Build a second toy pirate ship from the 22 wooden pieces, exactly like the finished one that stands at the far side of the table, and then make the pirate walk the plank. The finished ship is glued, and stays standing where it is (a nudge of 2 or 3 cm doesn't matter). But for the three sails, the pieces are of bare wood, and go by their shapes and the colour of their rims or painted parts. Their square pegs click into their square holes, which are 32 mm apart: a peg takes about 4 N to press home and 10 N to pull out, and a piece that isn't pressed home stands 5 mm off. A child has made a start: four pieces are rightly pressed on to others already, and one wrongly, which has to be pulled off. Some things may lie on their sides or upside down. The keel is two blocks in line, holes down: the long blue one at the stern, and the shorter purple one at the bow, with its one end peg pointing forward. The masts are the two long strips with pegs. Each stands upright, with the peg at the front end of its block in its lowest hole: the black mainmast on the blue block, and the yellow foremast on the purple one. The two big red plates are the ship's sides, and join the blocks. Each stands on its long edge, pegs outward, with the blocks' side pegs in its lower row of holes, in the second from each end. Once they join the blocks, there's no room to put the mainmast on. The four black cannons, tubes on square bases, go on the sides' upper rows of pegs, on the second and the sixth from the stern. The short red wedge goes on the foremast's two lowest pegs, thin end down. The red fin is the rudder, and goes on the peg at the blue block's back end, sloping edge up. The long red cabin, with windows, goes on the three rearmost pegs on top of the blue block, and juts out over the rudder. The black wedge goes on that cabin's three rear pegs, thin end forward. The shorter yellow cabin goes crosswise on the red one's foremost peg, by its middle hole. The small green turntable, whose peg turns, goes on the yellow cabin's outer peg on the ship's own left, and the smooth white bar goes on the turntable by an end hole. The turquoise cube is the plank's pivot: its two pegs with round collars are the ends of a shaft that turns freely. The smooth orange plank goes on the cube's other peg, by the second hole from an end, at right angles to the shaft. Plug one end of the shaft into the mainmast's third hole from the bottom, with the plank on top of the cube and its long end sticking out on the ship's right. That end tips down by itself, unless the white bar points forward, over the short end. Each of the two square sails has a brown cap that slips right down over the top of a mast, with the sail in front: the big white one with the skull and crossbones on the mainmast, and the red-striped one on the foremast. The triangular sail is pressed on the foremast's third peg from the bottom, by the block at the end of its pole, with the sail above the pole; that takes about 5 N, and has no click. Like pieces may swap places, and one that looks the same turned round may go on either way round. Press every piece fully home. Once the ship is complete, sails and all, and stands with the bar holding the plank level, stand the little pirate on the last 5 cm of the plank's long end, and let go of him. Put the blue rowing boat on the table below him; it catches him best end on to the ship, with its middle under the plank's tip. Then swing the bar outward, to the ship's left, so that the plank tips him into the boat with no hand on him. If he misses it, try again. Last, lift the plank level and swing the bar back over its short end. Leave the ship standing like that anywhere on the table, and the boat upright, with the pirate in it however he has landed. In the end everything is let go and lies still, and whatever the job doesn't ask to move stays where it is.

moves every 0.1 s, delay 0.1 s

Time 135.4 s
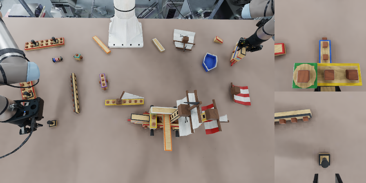C565 R392660281500600499520499402035 L687665408516596524585499448032

hold
hold
hold
L500498500
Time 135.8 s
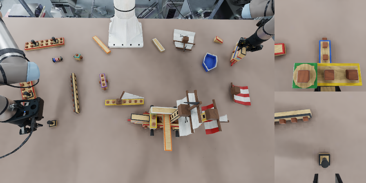C565 R392660281500600499520499402035 L688665408516596524585499448032

L500497500
L500497500
L501498500
hold
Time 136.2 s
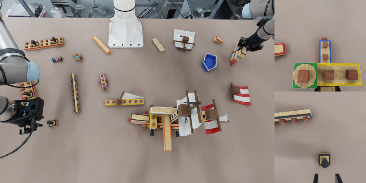C565 R392660281500600499520499402035 L687664408516596524585499448032

hold
L501501500
L500502500
L500502500
L500502500
L500502500
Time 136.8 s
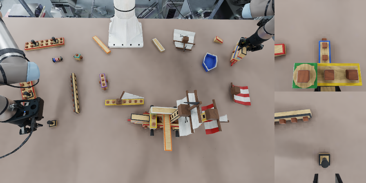C565 R392660281500600499520499402035 L688664408516596524586499448032

L500502500
L500503500
L500503500
L499503499
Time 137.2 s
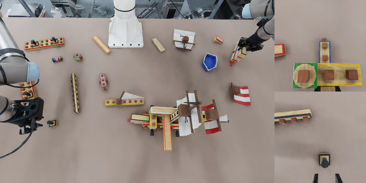C565 R392660281500600499520499402035 L688665408516596524586499448032

L499503499
L499503499
L500504499
L500503499
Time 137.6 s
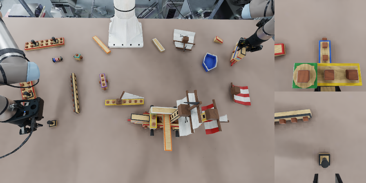C565 R392660281500600499520499402035 L688666408516596524586499448032

L500503500
L500503500
L500503500
L500503500
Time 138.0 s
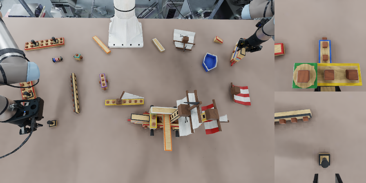C565 R392660281500600499520499402035 L688666408516596524586499448032

L500502499
L500502499
hold
L500502499
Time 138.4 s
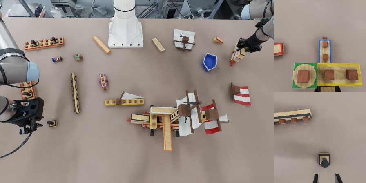C565 R392660281500600499520499402035 L688667408516596524586499448032

hold
hold
L500501499
L499501499
L499501499
L499501500
L500502500
L500502499
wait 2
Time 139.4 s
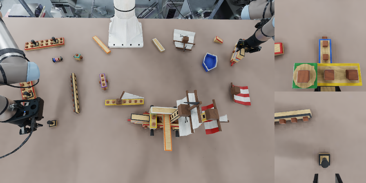C565 R392660281500600499520499402035 L688668408516596524586499448032

L499501499
hold
L499501500
hold
L500500500
hold
L500499500
L500498500
L500497501
L500497501
R505514502501500500511 L500497501
R510527503501501500511 L501498501
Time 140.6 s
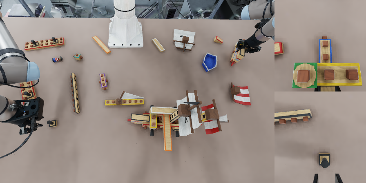C565 R392660281500600499520499402035 L688668408516596524585499448032

R512537504501501500511 L501498501
R513543505500502500511
R510541504
R507539503
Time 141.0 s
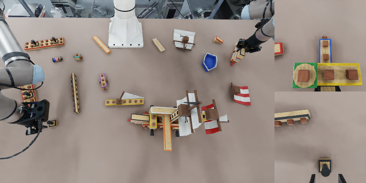C565 R395669282500600500519499402047 L688667408516596524585499448032

R504532502
R502526502
R501518502
R501512501
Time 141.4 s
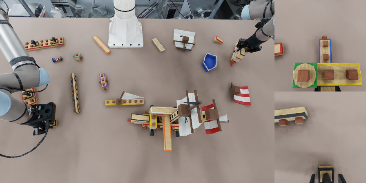C565 R396676282500600499518499402047 L688667408516596524585499448032

R501507501
R501504501
R500503501
R500502501
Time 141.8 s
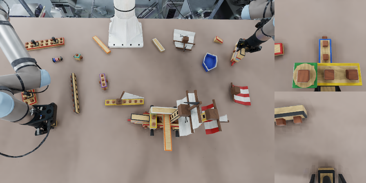C565 R396677282500600499518499402047 L688667408516596524585499448032

hold
hold
hold
hold
